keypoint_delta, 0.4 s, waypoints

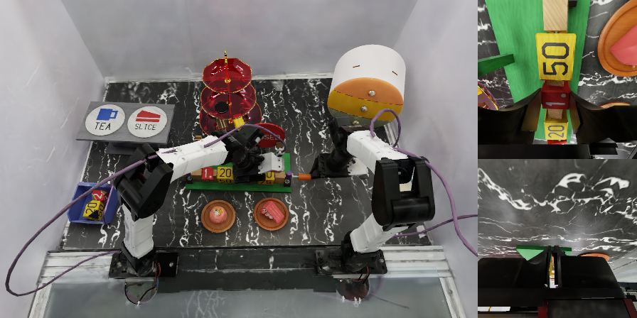R 231 895 460, -10 99 3, -3 3 -100, 6. L 9 892 463, 41 91 10, -2 11 -99, 42. Camera 940, -2 86 51, 100 2 0

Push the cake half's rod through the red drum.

R495496494499500499500500508 L500500500500499510500501490
